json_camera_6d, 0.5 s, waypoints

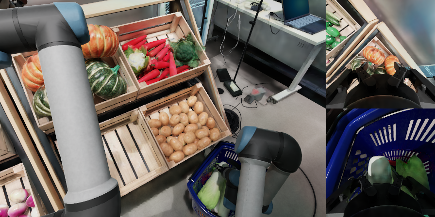R 377 399 1270, 3 18 98, 81 57 -13, 71. L -421 -231 575, -31 -3 95, 36 -93 9, 85. Camera 1459, 0 -69 -73
{"right": {"position": [0.377, 0.399, 1.270], "rotation": [0.588, -0.798, 0.134, 0.809, 0.574, -0.128], "gripper": 0.071}, "left": {"position": [-0.421, -0.231, 0.575], "rotation": [-0.881, -0.370, -0.296, 0.361, -0.929, 0.089], "gripper": 0.085}}

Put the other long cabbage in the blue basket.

{"right": {"position": [0.377, 0.400, 1.271], "rotation": [0.588, -0.797, 0.134, 0.808, 0.575, -0.128], "gripper": 0.085}, "left": {"position": [-0.421, -0.231, 0.575], "rotation": [-0.880, -0.370, -0.296, 0.361, -0.928, 0.089], "gripper": 0.085}}
